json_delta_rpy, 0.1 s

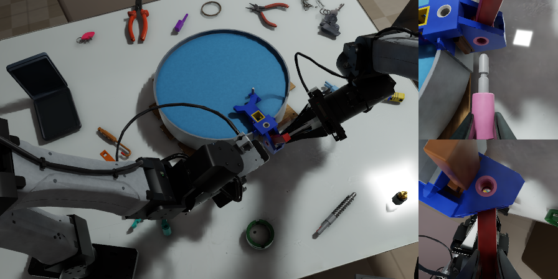R 265 -62 100, -41 81 -43, -64 -59 -49, 13. L 212 30 62, 61 -40 -68, -72 -65 -26, 15. Camera -88 -1 737, 46 12 -88, 13 -99 -7

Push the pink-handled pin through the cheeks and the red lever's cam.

{"right": {"grip": 0.00}, "left": {"position": {"x": 1.7, "y": -1.2, "z": -1.5}, "grip": 0.00}}
